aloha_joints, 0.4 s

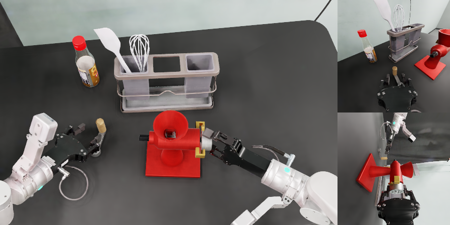R joints 3 42 -34 -89 -63 -24 -24, 429 -89 110, 61 79 0, 0 0 100, 46. L joints -14 52 39 -86 -42 1 -18, 502 183 57, 69 -62 -38, -67 -75 1, 44. Camera 100 42 841, 49 -6 -87, -13 -99 0
[-0.236, 0.899, 0.680, -1.494, -0.726, 0.016, -0.321, 0.62, 0.051, 0.726, -0.588, -1.557, -1.105, -0.427, -0.414, 0.66]

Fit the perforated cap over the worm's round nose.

[-0.236, 0.887, 0.685, -1.483, -0.717, 0.017, -0.306, 0.63, 0.056, 0.716, -0.593, -1.562, -1.106, -0.420, -0.399, 0.00]
